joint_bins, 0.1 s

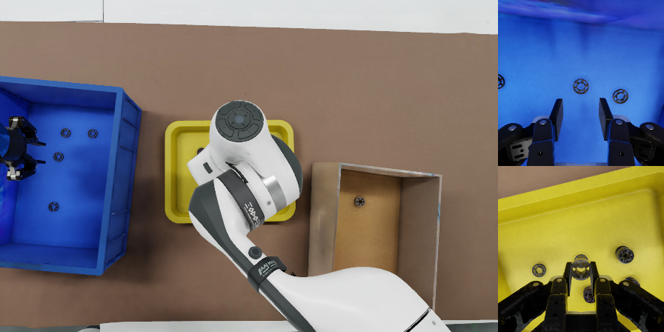R joints 43 28 -7 -90 13 111 -136, 495 14 79, -18 5 -98, 21 98 1, 25. L joints -1 4 -1 -123 2 128 -88, 549 470 85, -1 3 -100, 100 2 -1, 40. Camera 457 2 862, 8 -4 -100, 0 -100 4

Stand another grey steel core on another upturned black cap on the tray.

128 129 128 128 128 129 128 1 128 130 128 128 128 129 128 117
